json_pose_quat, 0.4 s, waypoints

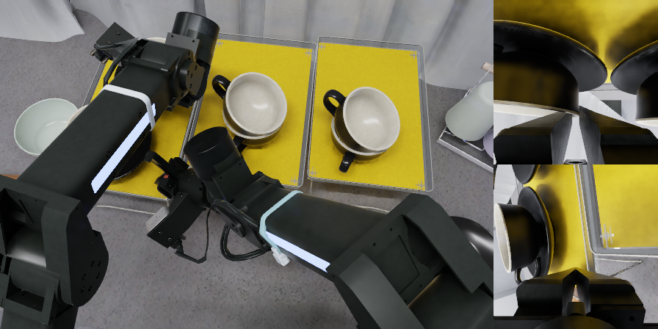R 413 141 148, 35 73 -59, -24 -53 -81, 0. L 584 190 201, 51 62 -60, -81 58 -10, 7. Camera 149 -9 752, 43 1 -90, -2 -100 -2
{"right": {"position": [0.413, 0.141, 0.148], "rotation": [0.443, -0.869, 0.192, -0.106], "gripper": 0.000}, "left": {"position": [0.584, 0.190, 0.201], "rotation": [0.417, -0.427, 0.785, 0.165], "gripper": 0.007}}

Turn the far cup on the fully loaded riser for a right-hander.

{"right": {"position": [0.412, 0.137, 0.144], "rotation": [0.434, -0.872, 0.199, -0.105]}, "left": {"position": [0.582, 0.195, 0.205], "rotation": [0.428, -0.437, 0.771, 0.176], "gripper": 0.000}}
